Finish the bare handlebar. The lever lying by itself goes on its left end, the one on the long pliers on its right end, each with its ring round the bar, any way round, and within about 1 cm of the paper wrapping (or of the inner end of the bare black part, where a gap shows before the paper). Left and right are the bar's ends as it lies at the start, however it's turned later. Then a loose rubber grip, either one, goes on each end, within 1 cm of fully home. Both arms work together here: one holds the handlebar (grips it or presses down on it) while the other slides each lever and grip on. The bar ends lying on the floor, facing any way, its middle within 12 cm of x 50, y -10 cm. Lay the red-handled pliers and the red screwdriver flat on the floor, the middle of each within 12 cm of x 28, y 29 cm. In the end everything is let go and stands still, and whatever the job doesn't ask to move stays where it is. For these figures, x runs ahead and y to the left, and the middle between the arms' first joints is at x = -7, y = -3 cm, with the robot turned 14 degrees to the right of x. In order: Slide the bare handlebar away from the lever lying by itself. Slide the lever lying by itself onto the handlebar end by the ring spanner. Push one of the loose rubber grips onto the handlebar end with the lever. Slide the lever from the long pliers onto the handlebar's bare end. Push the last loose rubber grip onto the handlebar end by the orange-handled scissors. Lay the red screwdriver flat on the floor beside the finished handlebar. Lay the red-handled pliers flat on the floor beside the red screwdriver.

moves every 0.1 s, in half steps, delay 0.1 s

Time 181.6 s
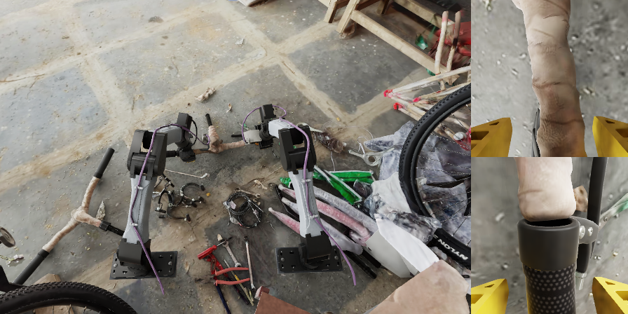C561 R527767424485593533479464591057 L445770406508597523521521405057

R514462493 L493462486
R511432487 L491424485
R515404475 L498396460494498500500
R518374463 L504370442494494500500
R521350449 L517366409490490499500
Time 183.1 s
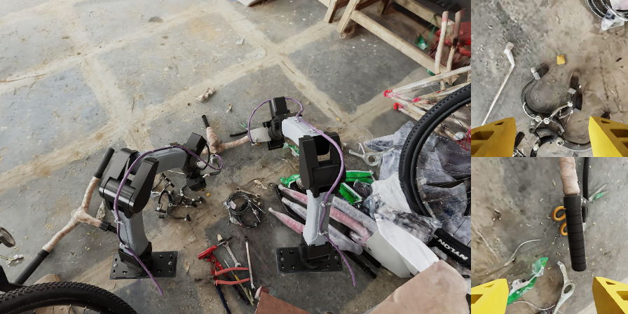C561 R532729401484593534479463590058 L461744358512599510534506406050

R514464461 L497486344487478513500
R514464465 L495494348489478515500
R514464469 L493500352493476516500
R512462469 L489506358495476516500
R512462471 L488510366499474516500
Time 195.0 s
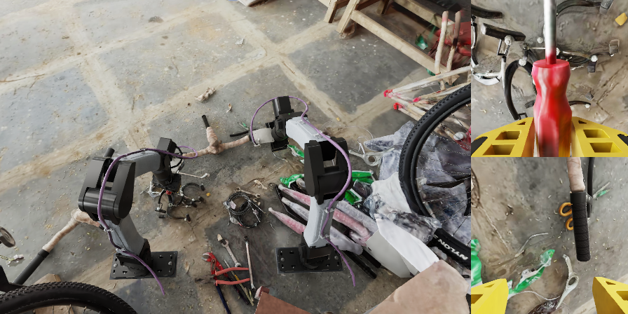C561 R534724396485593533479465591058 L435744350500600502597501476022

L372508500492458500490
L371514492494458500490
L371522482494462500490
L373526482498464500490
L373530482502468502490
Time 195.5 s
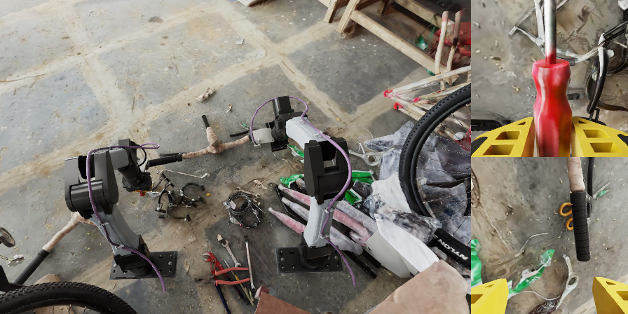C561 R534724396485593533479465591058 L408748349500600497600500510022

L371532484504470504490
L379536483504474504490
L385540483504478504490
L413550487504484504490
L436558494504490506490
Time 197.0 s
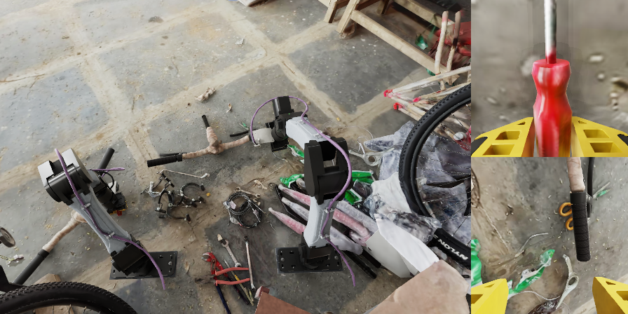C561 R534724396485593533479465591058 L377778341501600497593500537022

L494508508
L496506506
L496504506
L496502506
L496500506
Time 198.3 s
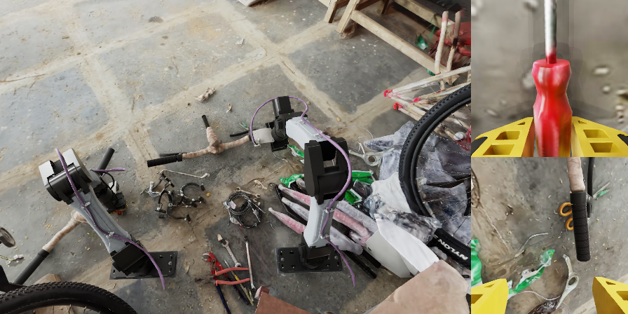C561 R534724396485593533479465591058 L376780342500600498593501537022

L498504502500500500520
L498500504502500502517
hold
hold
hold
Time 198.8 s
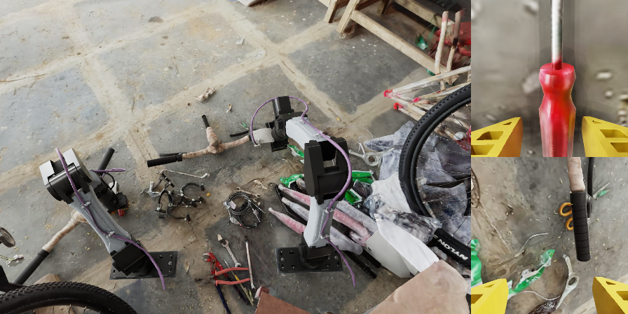C561 R534724396485593533479465591058 L376781342500600498593501537040

hold
L504500498
L504464498
L504426500
L523400511498510500500
L538382526500518500500
L570394536498530500506
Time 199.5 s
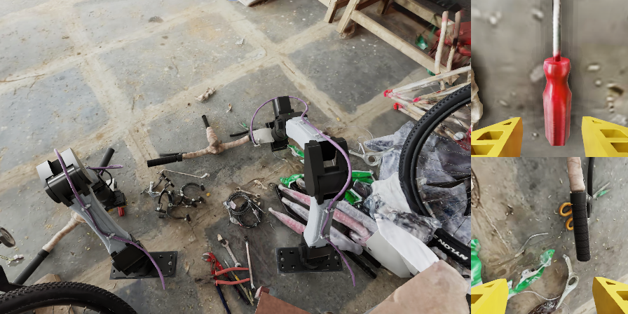C561 R534724396485593533479465591058 L376773344498600500593502536040

L602414534496542498506
L616428525494548496507
L615430517494548496505
L607432510496548498506
L604432504498548500500
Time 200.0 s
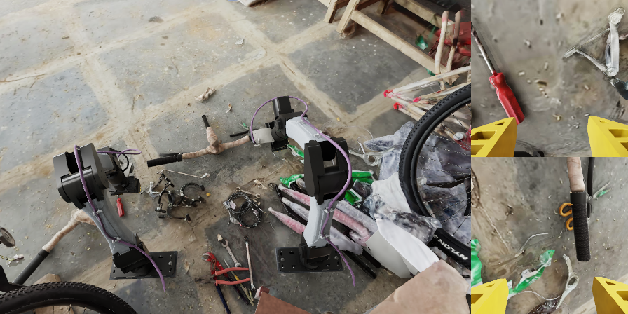C561 R534724396485593533479465591058 L393758354497600504600503508050

L604438492498550500506
L603442484498550500505
L600446472498550500507
L598448464498550498505
L597452452500550498506
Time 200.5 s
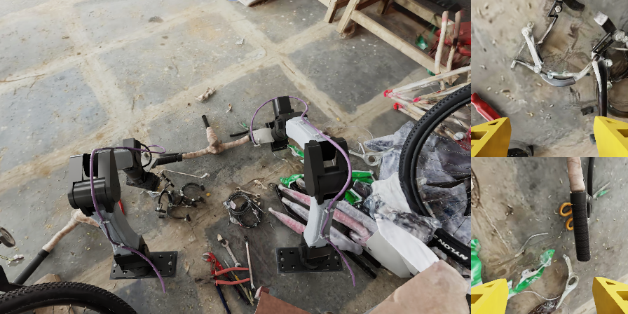C561 R534724396485593533479465591058 L413749354497600507597504475059

L597456444500550498500
L596462432500550498506
L596466426500550496500
L593472414500550496506
L593474406500550496500
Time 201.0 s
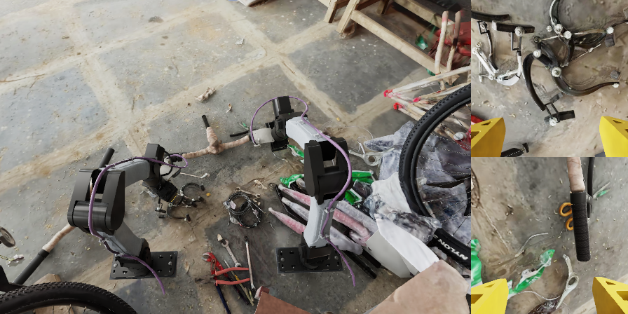C561 R534724396485593533479465591058 L431743344500600510583506445067

L592478394500550494500
L589482388498548494500
L585488381498544492500
L581492377496538492500
L574496369494532492500
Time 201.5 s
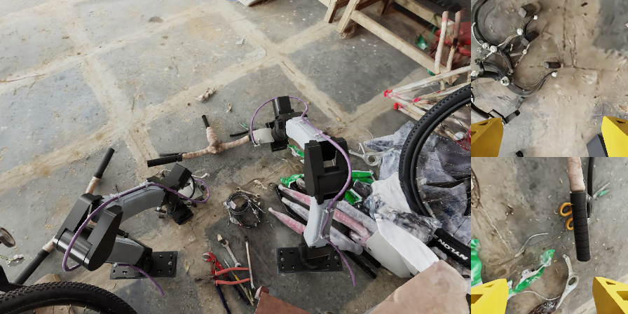C561 R534724396485593533479465591058 L450740325505599512556507418070

L570498368494530492500
L564500366492526492500
L558502366492520494500
L554504368492516494500
L550508369494514494500
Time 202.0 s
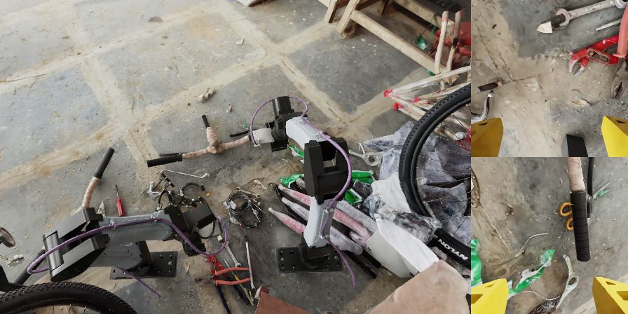C561 R534724396485593533479465591058 L465741298512599507527504404070

L549514377496512494500
L549518385496510496500
L551522413498502494500
L558520434497498488500
L558520460499494484500
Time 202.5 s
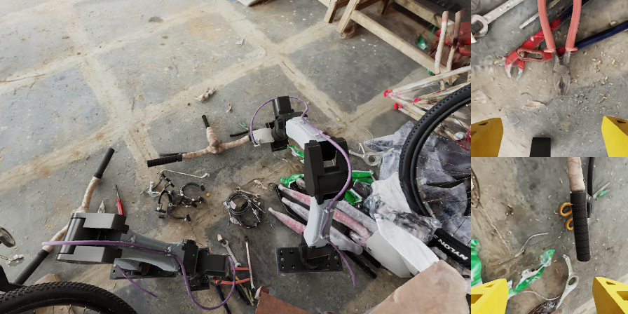C561 R534724396485593533479465591058 L470746274508600502508501400070

L553520475499494484500
L545514485499492486500
L539508490499494486500
L534500492499496488500
L530494492499496488500
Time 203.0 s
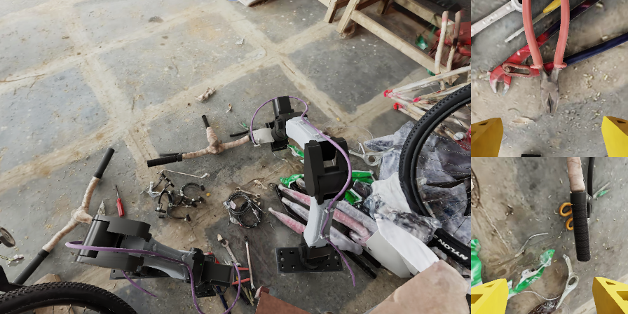C561 R534724396485593533479465591058 L474751271510599502509501400070

L524492493500498492500
L520492493500498492500
L518492495500498494500
L518492495500498494500
L518492495500498494500
L518492493500498494500
L518492495500498494500
L518492495500498494500
L518492495500498494500
L518492493500498494500
L518492493500498494500
L516494495500498494500
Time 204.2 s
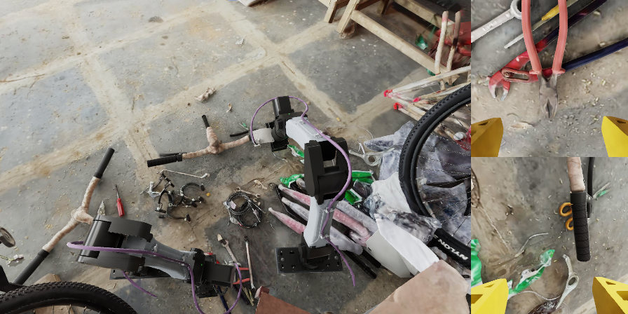C561 R534724396485593533479465591058 L476751271513599501510500400070

L514494495
L512494495
L512494495
L512494495
L512494495
L512494497
L512494495
L512494497
L512494497
L510494497
L510496497
L510496497
L510496497
L508496498
L508496498
L516520501
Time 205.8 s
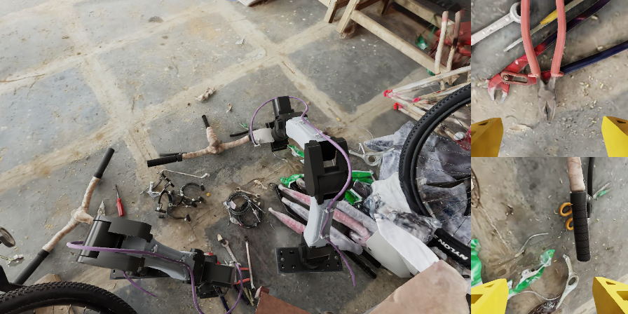C561 R534724396485593533479465591058 L477751270514599501510500401070

L524546507
L531568510
L539570512500500494500
L547564513499500488500
L553560511499502486500
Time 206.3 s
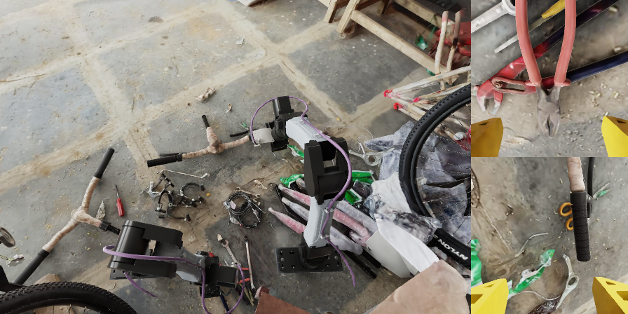C561 R534724396485593533479465591058 L477763271509600502512501401070

L549556509499502486500
L543550507499504488500
L535542508499504490500
L526536506500504492500
L520528507500502494500
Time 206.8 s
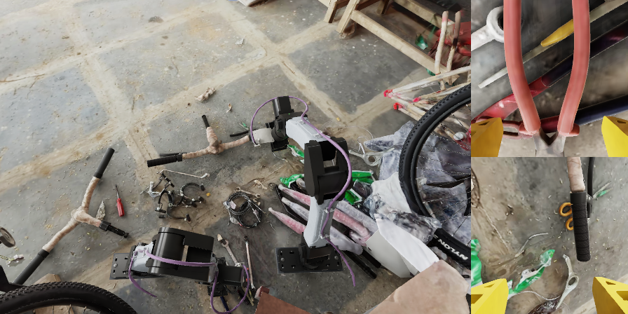C561 R534724396485593533479465591058 L483774272513599502511500401070

L514524505
L510516505
L506512506
L502508506
L500506506
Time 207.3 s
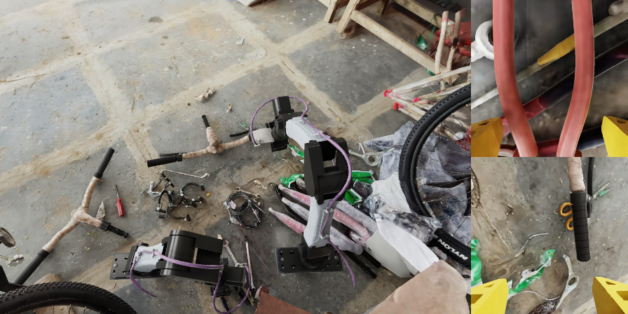C561 R534724396485593533479465591058 L485778272515599502511500401070

L498504508
L498504506
L496504506
L496504506
L496504508
L496504508
L494504506
L494504506
L494504506
L494504506
L494504506
L494504506
L496502504
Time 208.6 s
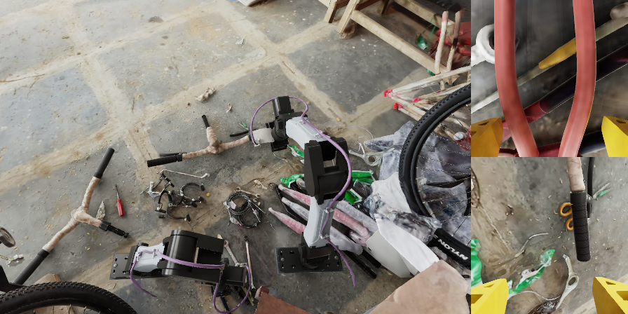C561 R534724396485593533479465591058 L486779272515599502511500401070

hold
hold
hold
L494502500500500500492
L492502500500500500492
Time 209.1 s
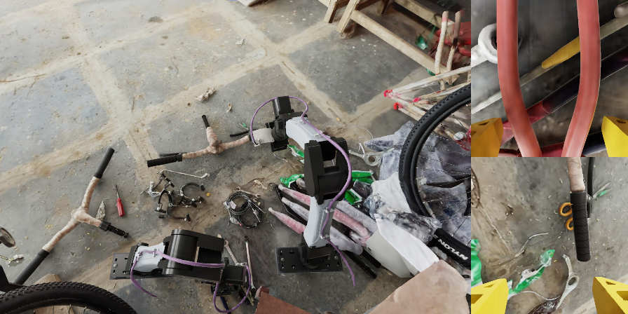C561 R534724396485593533479465591058 L486779273515599502511500401069

L492502500500500500460
L490502501500500502460
L488502501498500502460
L488502499498500502460
L488502499498500502460
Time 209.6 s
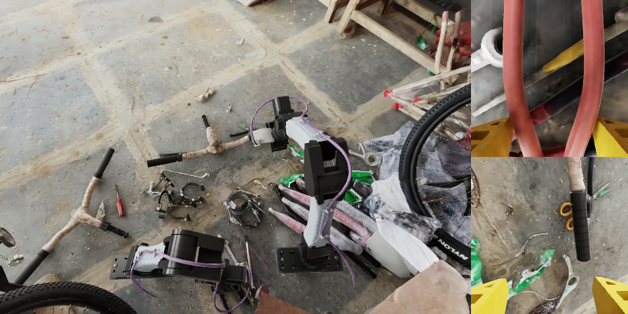C561 R534724396485593533479465591058 L486779273516599502511501401055

L488502499
L488502499
L488502499
L488502499
L488502499
L488502499
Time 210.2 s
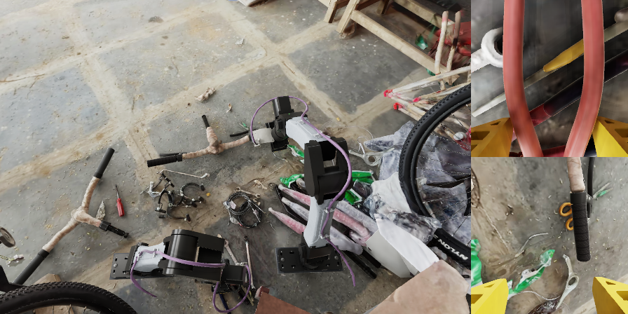C561 R534724396485593533479465591058 L486779273517599502511500401055

L488502499
L488502499
L484496499
L478492499
L470490498
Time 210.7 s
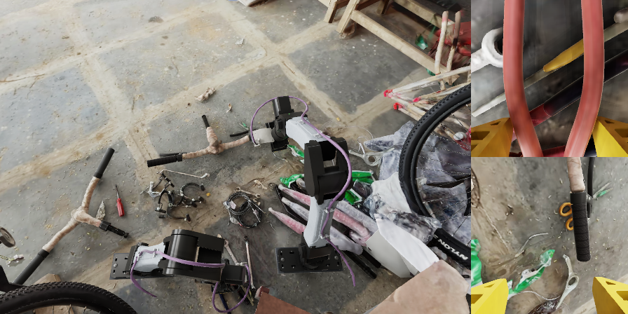C561 R534724396485593533479465591058 L486779273518598502511500401055

L466488496
L458486497498500506490
L452484495498500508490
L462454498498500508490
L482422501
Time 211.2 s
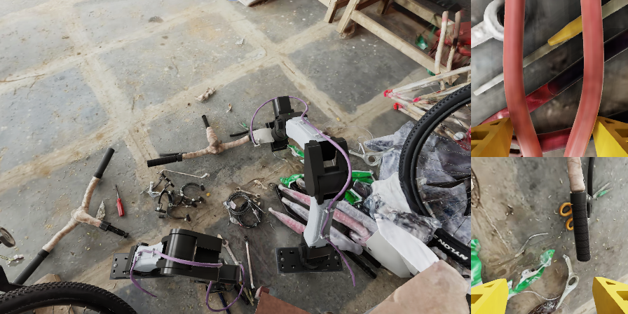C561 R534724396485593533479465591058 L482778273518598502511500401055

L505396520500494498490
L514390535500490496490
L494408572500478502490
L474426598499472510490
L467438614497466512490
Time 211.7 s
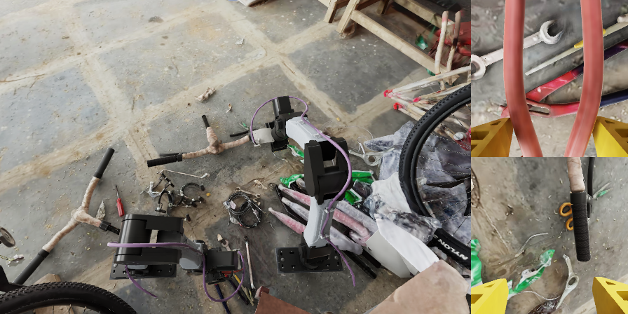C561 R534724396485593533479465591058 L482762280520598504518500402055

L473440618496464508490
L485438613496464502490
L489436611498464498490
L484438605498464496490
L480440599496462496490
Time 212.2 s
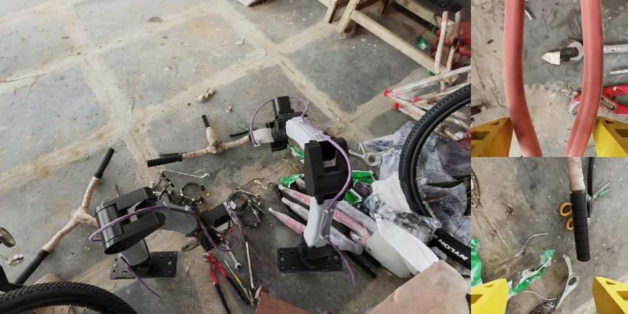C561 R534724396485593533479465591058 L474754309510599510552503415055

L473444592496460496490
L471446588498460494490
L467450580498458494490
L460454575498458494490
L456458569500456494490
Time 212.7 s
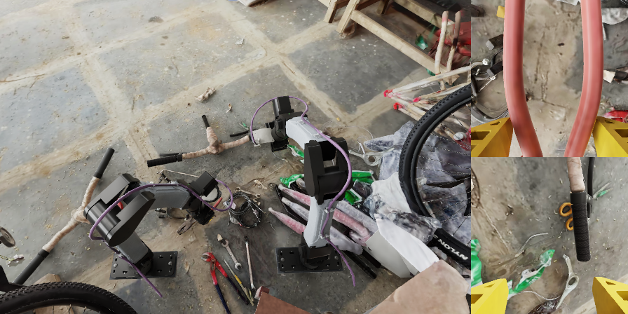C561 R534724396485593533479465591058 L465748328506599512576503435055

L452464563500454494490
L445470555500452494490
L441474554500448494490
L437480546500448496490
L432484542500446496490
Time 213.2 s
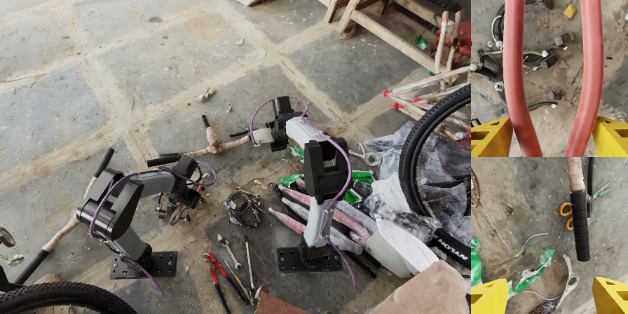C561 R534724396485593533479465591058 L451746340503599513592503462055

L424492533500446496490
L418496529500446496490
L411502519502446496490
L407508512502448498490
L400516500504448498490
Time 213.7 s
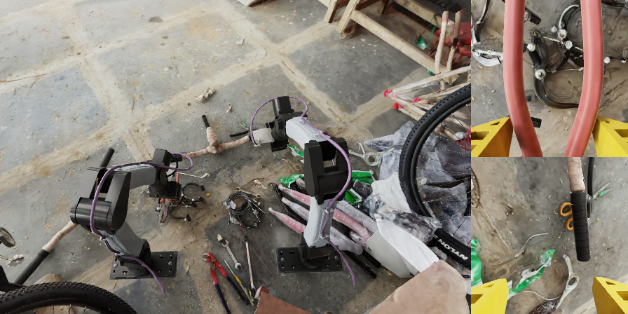C561 R534724396485593533479465591058 L433747344498599511600502496055

L396522496504448498490
L389528491506448498490
L387530489506450500490
L391534489508456500490
L399538490508464500490
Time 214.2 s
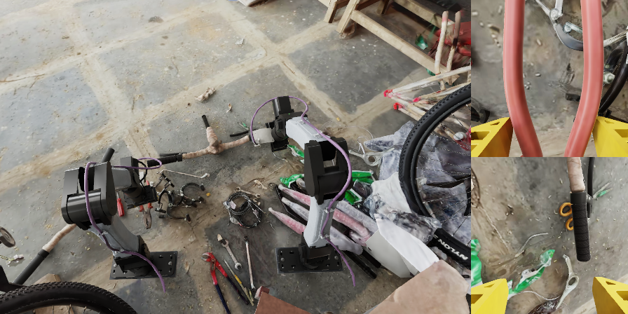C561 R534724396485593533479465591058 L412754340495600507595502530055

L424548497510476501490
L444556503510484501490
L471560514510494501490
L481560523512498501490
L490552529514502503490
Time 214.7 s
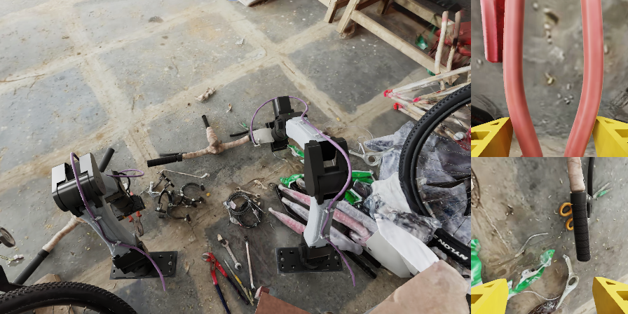C561 R534724396485593533479465591058 L397766334495600504587503550055

L492546531514502503490
L492536531512502503490
L494530528512502501490
L494522528512500501490
L492516531512500501490
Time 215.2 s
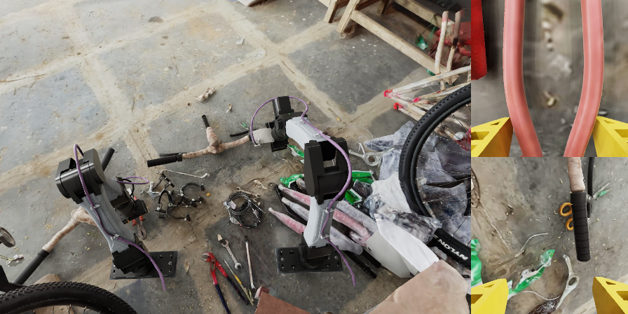C561 R534724396485593533479465591058 L396778334494600505587503550055

L492510531510500501490
L494508528510500501490
L494504528508500500490
L494504528508500500490
L494504528508500500490
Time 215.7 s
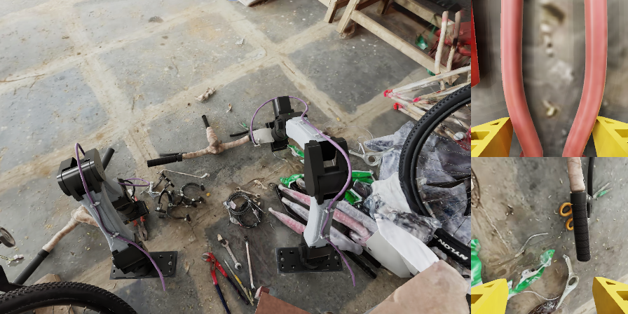C561 R534724396485593533479465591058 L396781334493600506587503550055

L494504528508500500490
L494504528508500500490
L494504528508500500490
L494504528508500500490
L494502528508500500490
L494504528508500500490
L494504528508500500490
L494502528508500500490
L494502528508500500490
L495502520506500500520
L497500514504500500520
L498498508502500500517
L500494500500500500500
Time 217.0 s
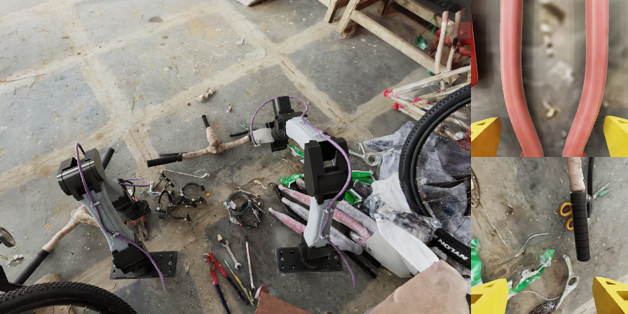C561 R534724396485593533479465591058 L396781334493600506587503550073

L502470500
L502446500
L500422504
L500408506
L504404498
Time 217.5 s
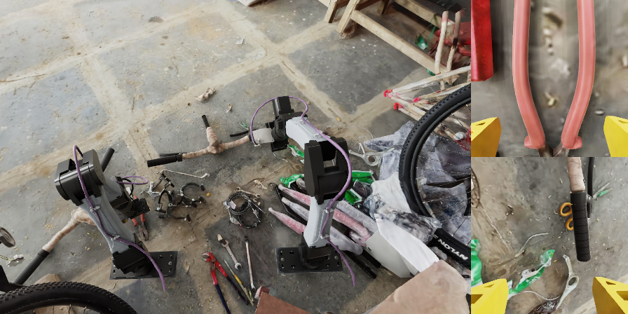C561 R534724396485593533479465591058 L396774336492599509587503550073

L511406483492500494500
L515402477490500495500
L515396479490500495500
L511392485492500494500
L508390492492500494500
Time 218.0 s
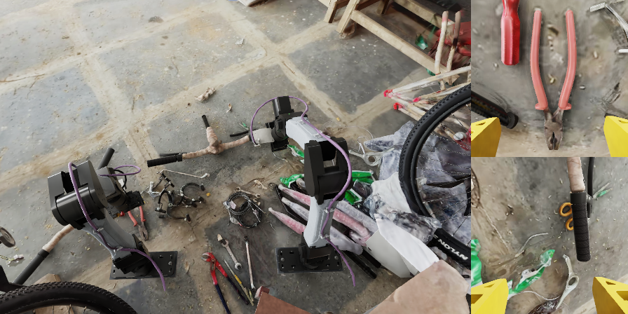C561 R534724396485593533479465591058 L395758336491599510587503550073

L507402490492500494500
L509416485492500494500
L511436481492500494500
L511448485494500496500
L508460492
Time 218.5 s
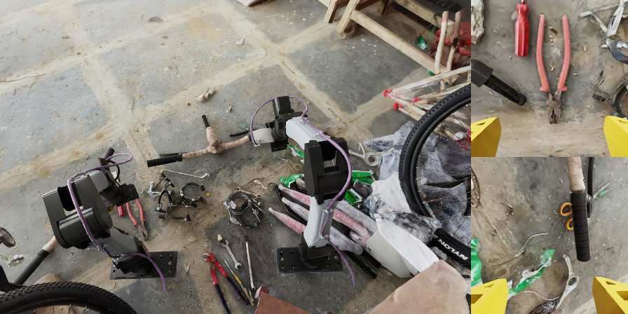C561 R534724396485593533479465591058 L395742336493599508587503550073

L504468498
L502472502
L500472506
L498472508
L498472508
